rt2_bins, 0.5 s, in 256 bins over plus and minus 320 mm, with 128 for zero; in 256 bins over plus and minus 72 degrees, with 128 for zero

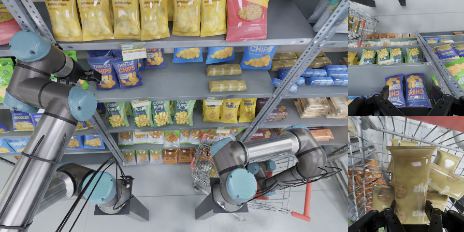R 261 -541 -651, 11 45 -89, -97 24 0, 60. L 366 331 309, 45 -2 -89, 2 100 -1, 88. Camera -160 -4 877, 53 -1 -85, -2 -100 1

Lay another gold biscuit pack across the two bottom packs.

0 130 128 152 128 128 124 84 128 128 128 128 128 128 0
